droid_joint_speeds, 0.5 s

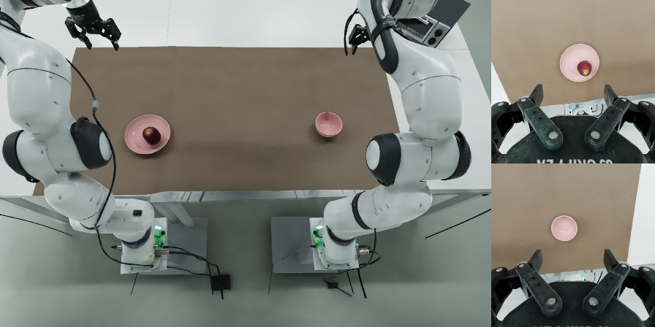R joints 3 -5 -6 -88 -2 83 3, 512 -434 407, -3 -3 -100, -9 -100 3, 87. L joints -5 -1 6 -80 -2 76 10, 514 444 422, -7 -4 -100, -9 -99 5, 87. Camera -213 1 1156, 39 -2 -92, -1 -100 2

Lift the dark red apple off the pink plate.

[0.00, 0.00, 0.00, 0.00, 0.00, 0.00, 0.00, 0.00, -0.02, -0.42, -0.06, -0.81, 0.03, 0.43, -0.53, 0.00]
